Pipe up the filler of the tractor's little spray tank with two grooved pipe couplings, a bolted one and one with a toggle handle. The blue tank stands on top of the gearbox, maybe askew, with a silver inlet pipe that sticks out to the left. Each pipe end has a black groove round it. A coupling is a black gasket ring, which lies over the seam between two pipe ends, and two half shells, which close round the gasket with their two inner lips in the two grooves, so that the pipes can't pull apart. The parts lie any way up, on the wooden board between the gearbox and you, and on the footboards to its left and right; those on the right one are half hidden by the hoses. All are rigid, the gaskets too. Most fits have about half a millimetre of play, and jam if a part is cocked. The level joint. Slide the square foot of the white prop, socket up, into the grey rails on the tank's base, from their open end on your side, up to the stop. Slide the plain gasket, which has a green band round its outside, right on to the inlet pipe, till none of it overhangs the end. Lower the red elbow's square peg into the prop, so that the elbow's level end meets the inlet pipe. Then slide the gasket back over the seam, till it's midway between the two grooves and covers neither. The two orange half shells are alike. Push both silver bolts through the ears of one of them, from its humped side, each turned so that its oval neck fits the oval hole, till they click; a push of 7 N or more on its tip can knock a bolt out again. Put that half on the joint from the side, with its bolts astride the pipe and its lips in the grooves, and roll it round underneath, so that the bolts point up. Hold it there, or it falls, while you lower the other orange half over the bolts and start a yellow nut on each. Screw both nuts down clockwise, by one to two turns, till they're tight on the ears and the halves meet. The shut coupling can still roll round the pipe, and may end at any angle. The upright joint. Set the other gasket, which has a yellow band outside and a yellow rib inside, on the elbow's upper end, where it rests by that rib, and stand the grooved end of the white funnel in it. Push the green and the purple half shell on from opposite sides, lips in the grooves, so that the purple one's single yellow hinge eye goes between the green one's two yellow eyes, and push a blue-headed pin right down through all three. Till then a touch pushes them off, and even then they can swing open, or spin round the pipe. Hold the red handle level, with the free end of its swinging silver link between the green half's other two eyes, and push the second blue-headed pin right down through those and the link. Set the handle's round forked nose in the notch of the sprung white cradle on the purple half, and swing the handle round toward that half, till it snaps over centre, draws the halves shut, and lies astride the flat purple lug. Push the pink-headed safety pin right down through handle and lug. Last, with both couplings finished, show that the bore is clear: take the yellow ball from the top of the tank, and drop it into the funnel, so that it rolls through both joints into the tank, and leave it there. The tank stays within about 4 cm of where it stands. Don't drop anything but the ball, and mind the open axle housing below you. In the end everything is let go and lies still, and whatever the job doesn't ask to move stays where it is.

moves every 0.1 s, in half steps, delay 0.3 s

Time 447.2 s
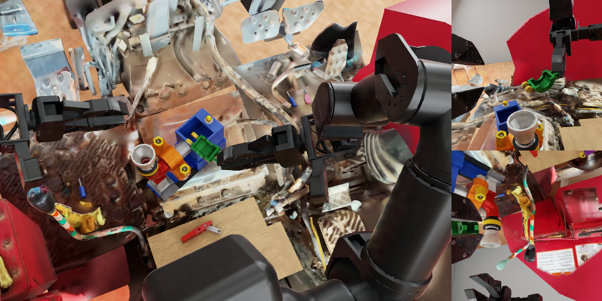C564 R498706349406533493466406510016e571609323 L455691367587535534466594491030e404639282

R482478524483506504490e503512513 L520528509488492483500
R485482519487504503490e508512510 L519524505489494487500
R483476521483506504490 L521514507489492485500
R483478521485506504490 L520520503489494487500
R488486518489504503490 L516516502491496487500
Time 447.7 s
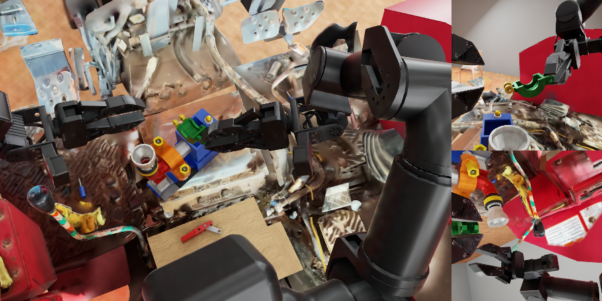C564 R491697355404527494472410535016e568612327 L461696373589521540488596476030e405648286

R491492512494502501490 L512512501494496492500
R493492511494502501490 L511512498493498494500
R494490509494502501490e503504503 L509506498494498492500
R493492511494502501490 L508508500496498493500e493514496
R493488511493504502490 L510510500495498495500
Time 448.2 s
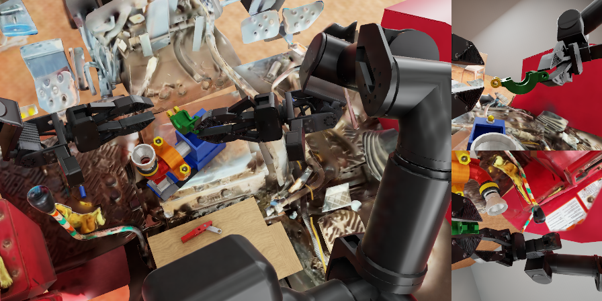C564 R488693359403524494476414545016e567614329 L465698374589516542498595469030e406650287

R494490509494504501490 L508504502496496493500
R494494509496502501490 L508504500496498493500
R496498507 L502504499
R499500504 L499504498
R501498504 L500502500
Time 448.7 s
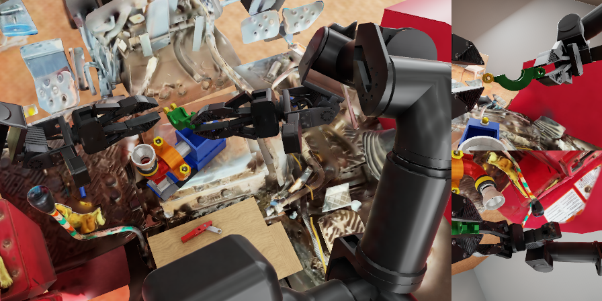C564 R487691360403522495478417551016e566615329 L468699374589512544504594466030e405652287

R499498504
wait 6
L512502503
L523502508501500502500
L529502509
L526500510
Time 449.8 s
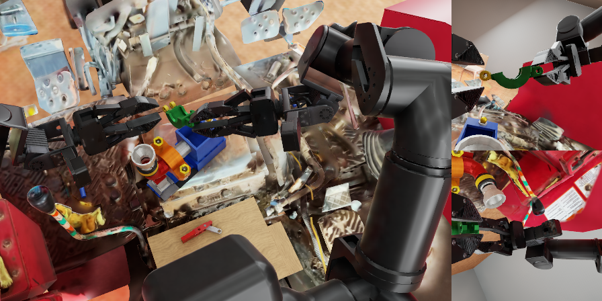C564 R486691361403522495479417551016e566615330 L468700375589512544505594465030e406653288

L519502507
L515502506
L515500506
L515500506e496508499
L515500506e495508497
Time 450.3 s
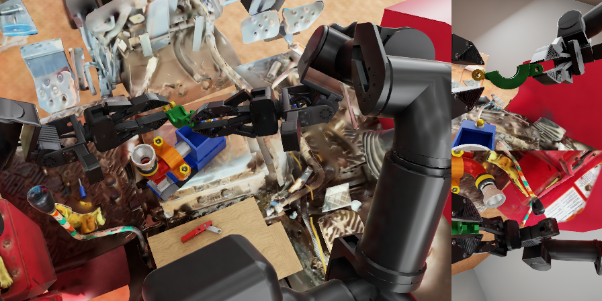C564 R486691361403522495479417551016e566615330 L473700377589513544504594465030e407652289

L511498505
L509500504
L507500504500500500470
L504500501500500500470
L502498500500500500480
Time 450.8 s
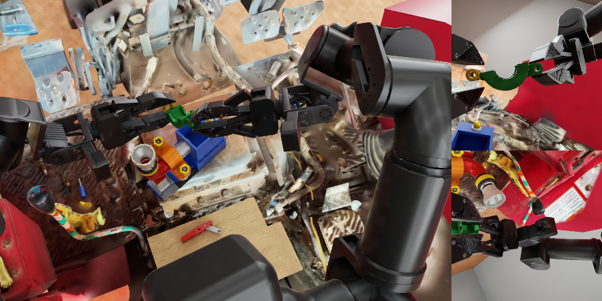C564 R486691361403522495479417551016e566615330 L476701378589513544504594465030e408653290

L500498500500500500485
L500500500500500500485
L500500500500500500485
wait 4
R500500500500500500514
R500500500500500500513
R500500500500500500511
R502500499
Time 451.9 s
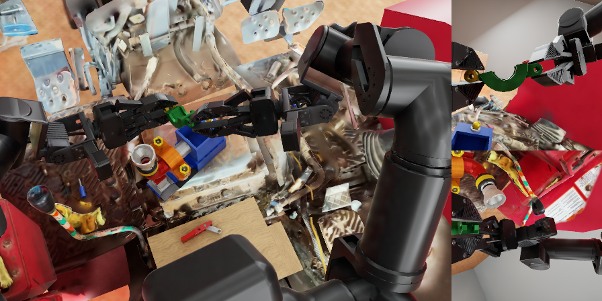C564 R486691361403522495479417551017e566615330 L477701378589513544504594465016e408654290

hold
hold
hold
hold
hold
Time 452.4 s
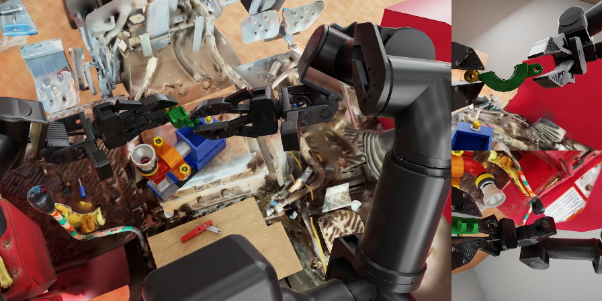C564 R486691361403522495479417551028e567615329 L477701378589513544504594465016e408654290

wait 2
R510498500
R522494501
R534490504
R542488506
R545512519504498493500
R544538531508496483500
R529534525507496487500e514516510 Le489508493
R519540523504496491500e519526517 Le489508493
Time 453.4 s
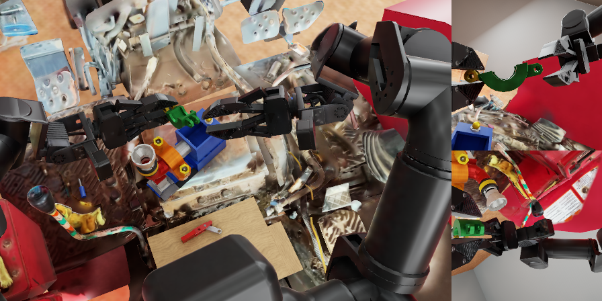C564 R495690361403524494476417551028e571616329 L477701378589513544504594465016e408654290

R517552531504496491500
R521564534505496489500
R513540522504498493500
R513540522504498493500 L507494506497500505490
R518552529504496491500 L511490513493498511490
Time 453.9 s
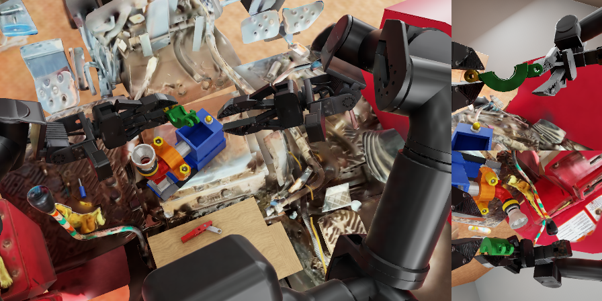C564 R502703368407535492465418545028e573622333 L477701378589512544504594465016e407654289

R523566534505496489500 L512484517493498513490
R513542522504496493500e508534516 L508488508496500507490
R512538519504496493500e509532514 L508484510490498516490e500466490
R516546529504496491500 L509482513481494526490e506440485
R512536517502498492500 L505462505481494526490
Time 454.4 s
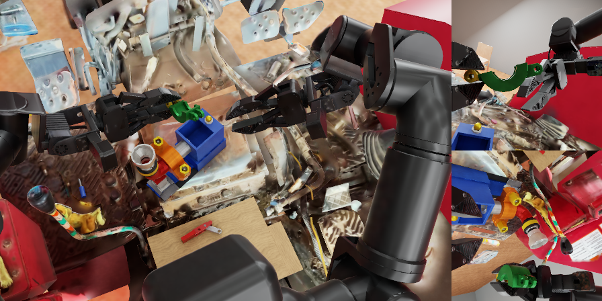C564 R506714374410543490457419541028e573630338 L479699381588520544499592461016e409648289

R505514505 L498468493480496530490
L488478481480496532490
L482478471480498530490
L472484462478498530490e503440462
L465488457480498532490e501446461
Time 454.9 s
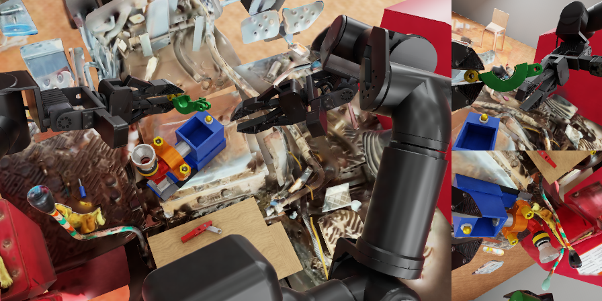C564 R508720377412546490454420539028e573635341 L478695381577549541480580443016e411634285

L460488451481498528490
L455492448481500526490
L467496467488500518490
L466500469488500516490
L456510454485500521490
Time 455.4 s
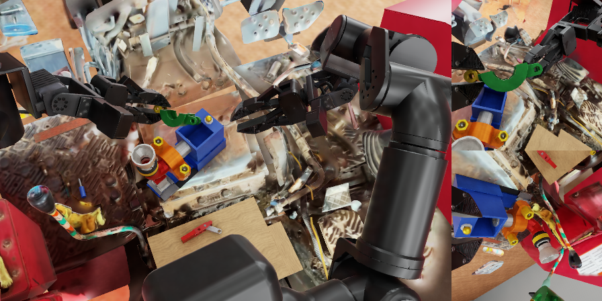C564 R508720377412546490454420539028e573635341 L469695369559575529461558428016e414620277

L460510460487500520490e491488477
L460510461488502518490e486496482
L455514456484504517490
L453518458484504517490
L452526462486506517490
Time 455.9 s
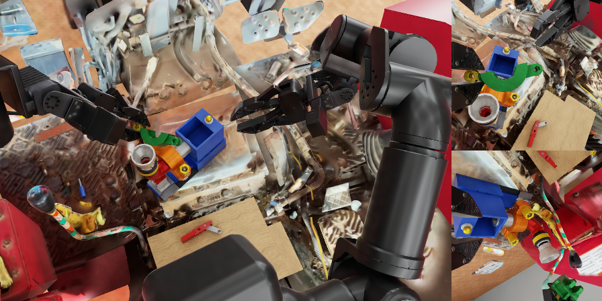C564 R508720377412546490454420539028e573635341 L460698359546587519453542423016e414616272

L449532463486508517490
L449536465484506517490
L457550475482508516490
L465562483482512514490
L470568487483512512490e493548539
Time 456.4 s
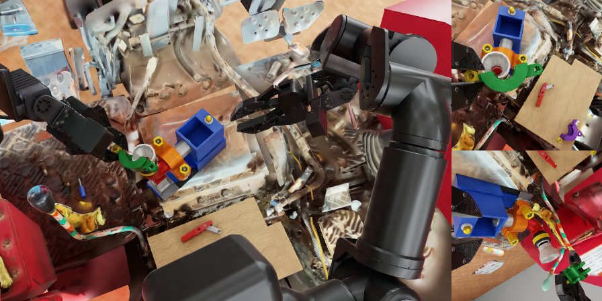C564 R508720377412546490454420539028e573635341 L447705349533594504444523421016e413617273

L487568501485512511490e497558547
L510560517488510505490
Re510504500 L517554516491510504490
Re511504498 L513546513491508502490
R498496501 L506530508493504502490
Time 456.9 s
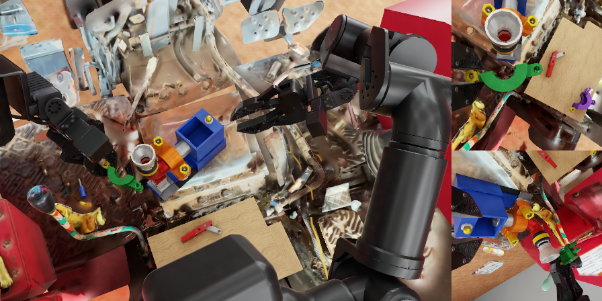C564 R508720377412546490454420539028e573635340 L441719348522597489434506425016e413626282

L508522508496502501490e493534513
L510516509498504501490e491534510
L514516510
L510514509
L506510508498502501490
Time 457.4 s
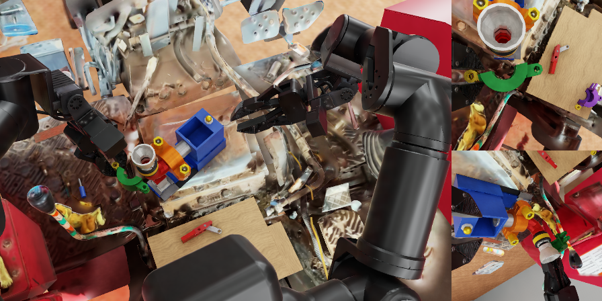C564 R508720378412546490453420539028e574635340 L444727351519597483431501428016e416635289

L507510506
L509510506e492528506
L507510506498502501490e490530506
L507506504
L502504500
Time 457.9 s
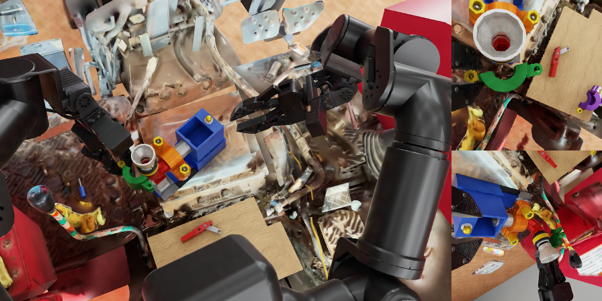C564 R508720377412546490453420539028e574635340 L446730352517597482429500429016e416639291

hold
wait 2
L501500504
L504500507500502500490
L508500508
L508500508502502500490
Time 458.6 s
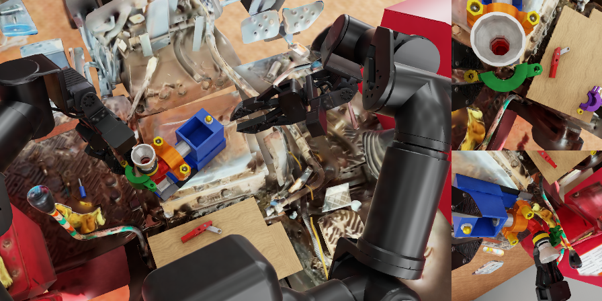C564 R508720377412546490453420539028e574635340 L446730353518597481429499429016e416642292

L506500508
L506500508e494518501
L506500508e491522502
L508500508
L504500509
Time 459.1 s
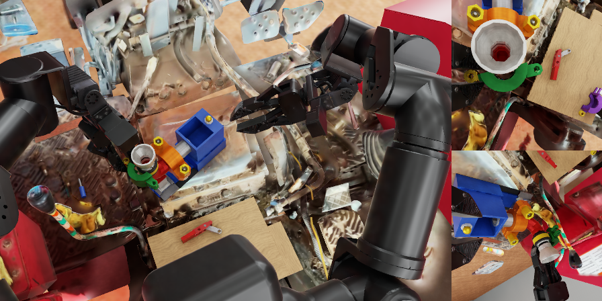C564 R508720377412546490453420539028e574635340 L448730355516597482428499431016e417644293

L504500509
L507500506
L505500505
L505500505e494518501
L505500505e494520501
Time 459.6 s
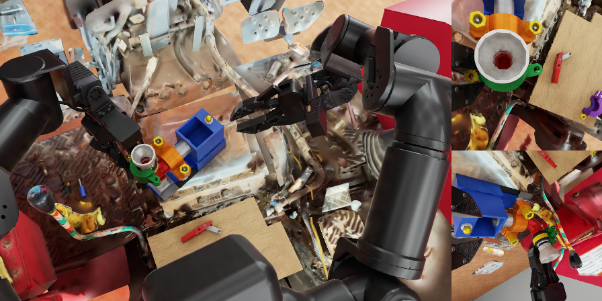C564 R508720377412546490453420539028e574635340 L449730357517597482428500430016e416647294

L505500503
L501500504
L501500506
L503500505
L503500503
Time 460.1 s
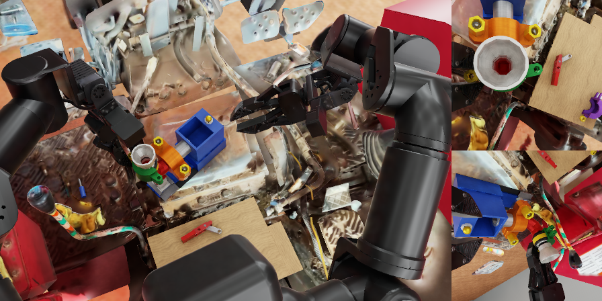C564 R508720377412546490453420539028e574635340 L450730358517597482428500430016e416650294

Le496510499
Le496510499
hold
hold
hold
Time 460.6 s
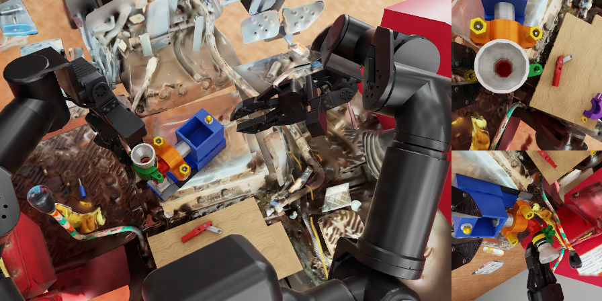C564 R508720377412546490453420539028e574635340 L450730359517597482428500430016e417651295

hold
hold
hold
hold
hold
L500500500500500500517
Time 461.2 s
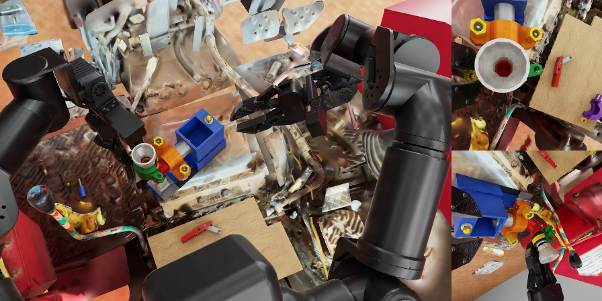C564 R508720377412546490453420539028e574635340 L450730359518597482428500430016e416651295

L500500500500500500517
L500500500500500500515
L498500500500500500506
hold
hold
hold
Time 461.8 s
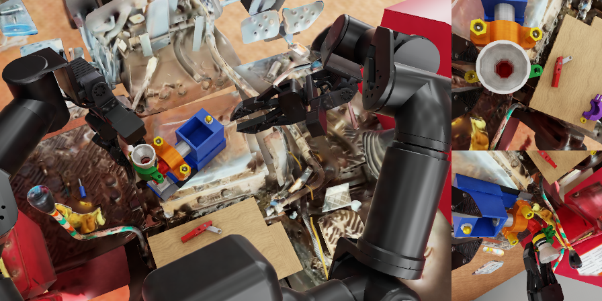C564 R508720377412546490453420539028e574635340 L450730359518597482428500430031e416651295

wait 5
L500490502
L497480503
L496464509
L493454511
L482446506501498506500
L471440499499498514500
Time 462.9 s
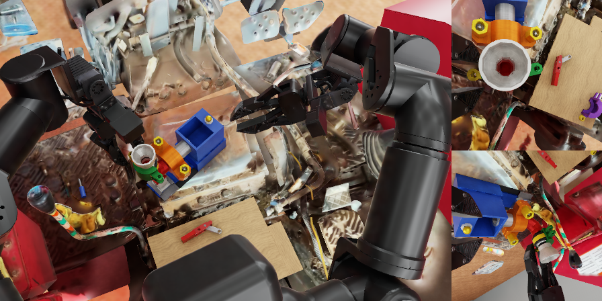C564 R508720377412546490453420539028e574635340 L449727359517597481428499430031e416650294

L460440478498494524500
L453446458498490533500
L463472442501492531500
L479498435502492525500
L486508437499494520500
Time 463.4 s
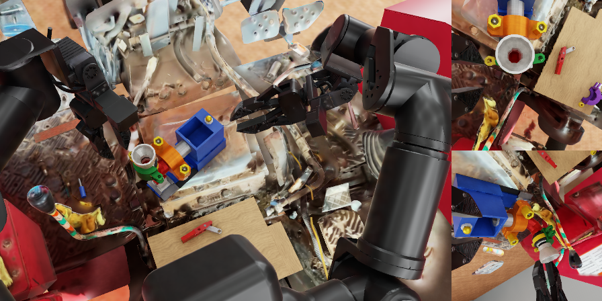C564 R508720377412546490453420539028e574635340 L441715355503598479433486427031e415641291

L495518443501496515500
L505532446503494511500
L506540442502494511500
L509542445502494509500
L515544448503494505500
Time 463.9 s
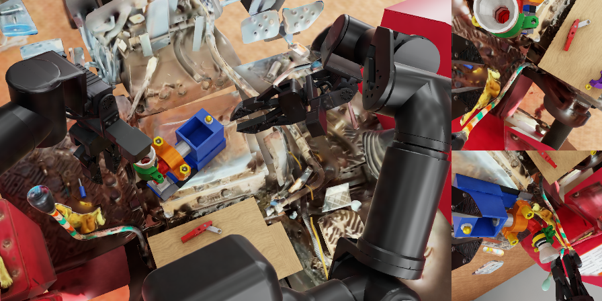C564 R508720377412546490453420539028e574635340 L439719340488597480441477423031e412627281

L517544448503496503500
L519546449503496503500
L522548450504494501500
L522548450504494501500
L526548451504494499500
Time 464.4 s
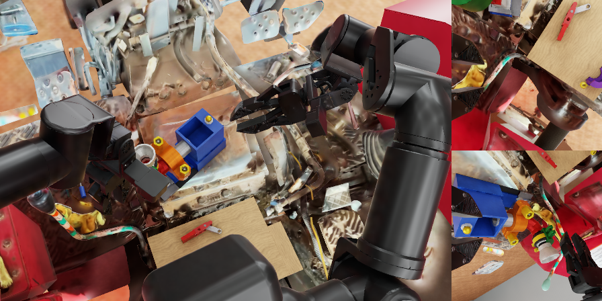C564 R508720377412546490453420539028e574635340 L443731327485597483446477419031e411623278

L528548451504494499500
L528548451504494499500
L535546451505494497500
L539544450505494495500
L537544449505496495500
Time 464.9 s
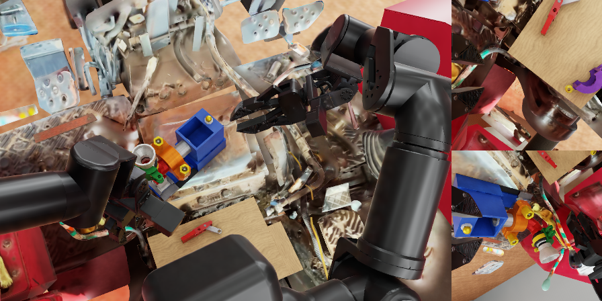C564 R508720377412546490453420539028e574635340 L449743316486598488452483414031e412624279

L539542448505496495500
L544540447503494495500
L545538449504494493500
L545534449506494493500e498548526
L543528451503494495500e498550526
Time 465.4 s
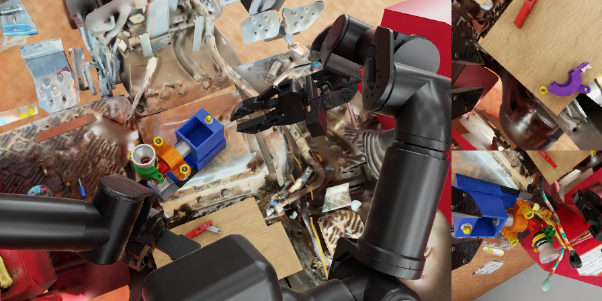C564 R508720377412546490453420539028e574635340 L459754305492599493458490410031e413629283

L542522455502496492500
L533518465503498495500
L522512477
L519508480500498498500
L516506483503496497500e496530509
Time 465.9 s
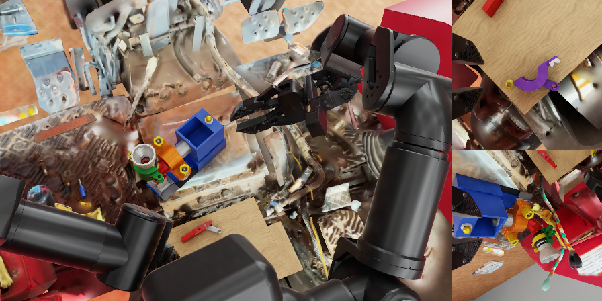C564 R508720377412546490453420539028e574635340 L468760295497600498463497407031e413638288

L516504483e494532507
L516504483
L513504487500498498500
L513504489
L513504489500500498500
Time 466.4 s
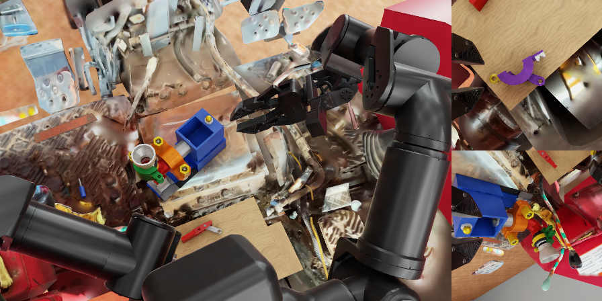C564 R508720377412546490453420539028e574635340 L472761291499600499464499407031e414644291

L511504490e495524503
L504502493e494520501
L505500495
hold
hold
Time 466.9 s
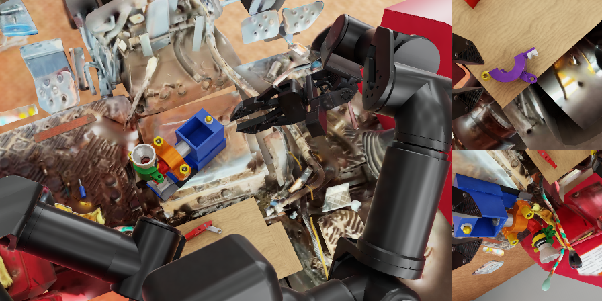C564 R508720377412546490453420539028e574635340 L474762289500600500465500406031e414648292

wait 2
L500512500500500498500
L500524502
L499530498
L500526500
L500522498
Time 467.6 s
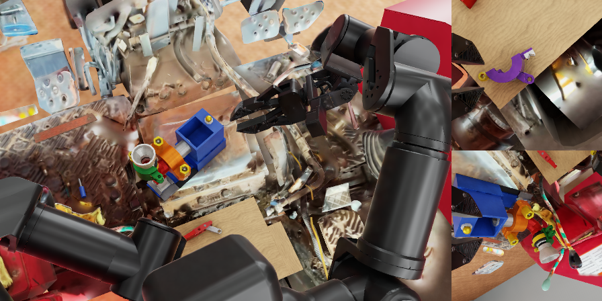C564 R508720377412546490453420539028e574635340 L474764289501600501465501406031e413650293

L500518500e494528501
L500518500e492530500
L503516497
L500512498
L500510502
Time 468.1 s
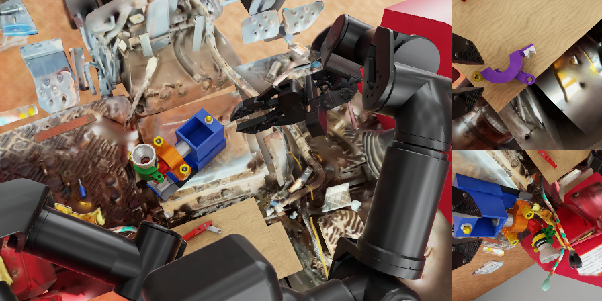C564 R508720377412546490453420539028e574635340 L474769289501600501465501406031e413655294

L500510502
L500508502502500499469e494514499
L500504500500500498469e495512497
L500500498500498500478
L500500498500500500485
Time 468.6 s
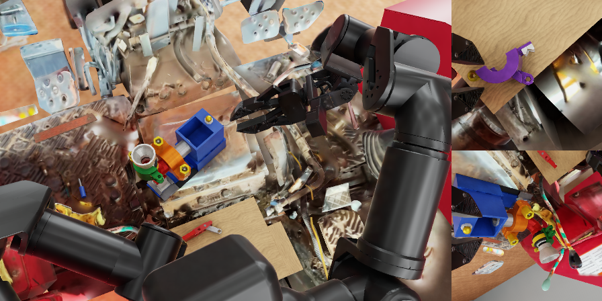C564 R508720377412546490453420539028e574635340 L474771289501600501465501406023e413658294

L504500501500500500485
L500500500500500500485
hold
hold
hold
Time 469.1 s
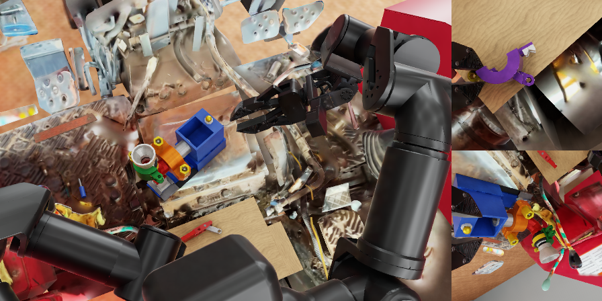C564 R508720377412546490453420539028e574635340 L474772289501600501465501406016e412659293

hold
L500482500
L500462500
L506456510497508495490
L510460517494516490490
L506464528491524486490
L507468532490528483490
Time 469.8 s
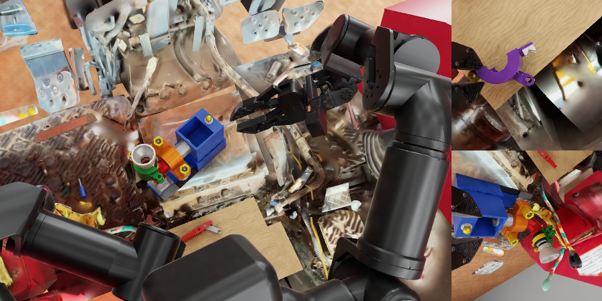C564 R508720377412546490453420539028e574635340 L476766288503600498463500407016e410654291

L499458545487524485490
L503448548486524482490
L498466541495512488490
L497466536496504491490
L507450532491510487490e493486486
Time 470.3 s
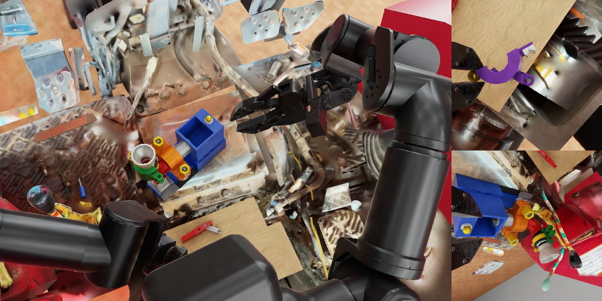C564 R508720377412546490453420539028e574635340 L480755295517597483440497420016e404643284

L508438551492510484490e495488488
L502462535496506491490
R499494496506498501500 L502462533496500493490
R498488491512496501500 L507448532492502490490
R494480490514496501500 L509438547493500486490
